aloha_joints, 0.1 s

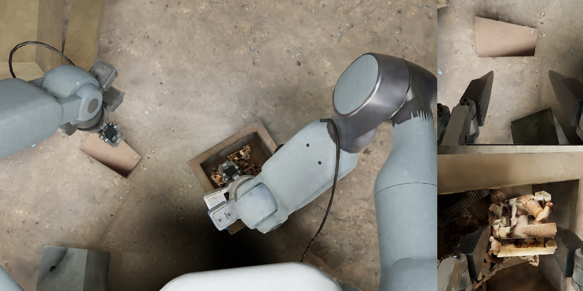R joints 13 83 -120 98 57 -36 26, 327 -27 82, 35 15 -93, 84 40 38, 56. L joints -36 -52 112 -94 -114 42 -13, 422 232 214, -1 0 -100, -60 -80 1, 56. Camera 107 20 1450, 21 -2 -98, -10 -99 0
[-0.627, -0.901, 1.952, -1.640, -1.981, 0.730, -0.219, 0.55, 0.222, 1.450, -2.092, 1.704, 0.990, -0.622, 0.448, 0.55]

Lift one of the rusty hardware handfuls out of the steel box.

[-0.627, -0.901, 1.952, -1.640, -1.981, 0.730, -0.219, 0.55, 0.303, 1.404, -2.075, 1.845, 1.013, -0.667, 0.482, 0.15]
